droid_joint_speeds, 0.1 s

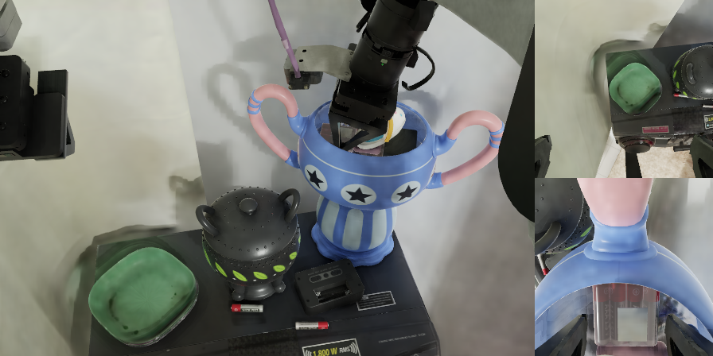R joints 11 124 116 -76 -14 -61, 429 -80 217, 6 25 -97, 96 -30 -1, 50. L joints 12 75 90 -79 6 11, 278 239 366, 45 -1 -89, -1 -100 1, 90. Camera -38 38 652, 67 -2 -74, -7 -100 -3

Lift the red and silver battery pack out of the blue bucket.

[-0.01, 0.01, 0.03, -0.01, 0.00, 0.00, 0.46, 0.00, 0.00, 0.00, 0.00, 0.00, 0.00, 0.00]
